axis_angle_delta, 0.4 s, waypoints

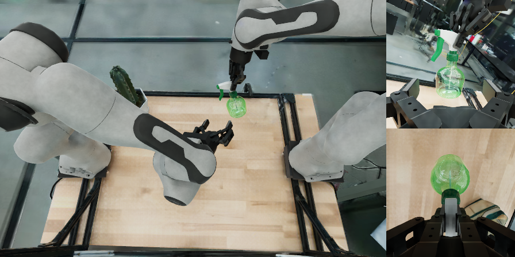R 224 -126 297, -37 9 -93, -92 -18 35, 11. L 70 -69 277, 88 -42 -22, -28 -84 47, 85. Camera -309 16 1024, 43 1 -90, 2 -100 0

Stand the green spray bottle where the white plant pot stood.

right position: 2.0 -13.7 -6.1; rotation: 0.53 -0.33 0.78 28.6; gripper: 0.0
left position: -0.3 1.7 -1.2; rotation: 0.98 0.21 0.02 2.7; gripper: 8.5
